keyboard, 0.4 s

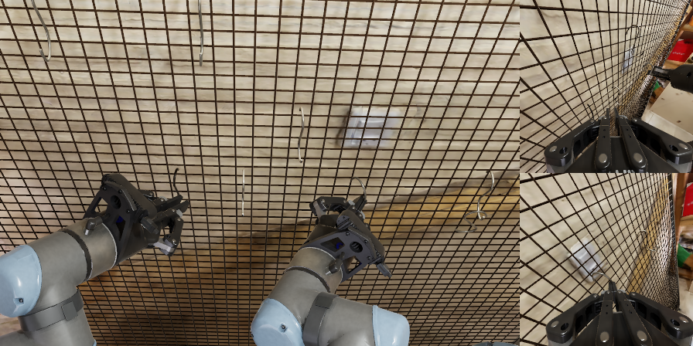R 191 1008 442, 46 42 78, 68 40 -61, 4. L -97 966 418, 57 57 59, 72 0 -69, 12. Camera 2234, 3 90 44, 100 -3 0

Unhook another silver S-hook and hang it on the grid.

R> d1 w1 i1 e4 l1 x4
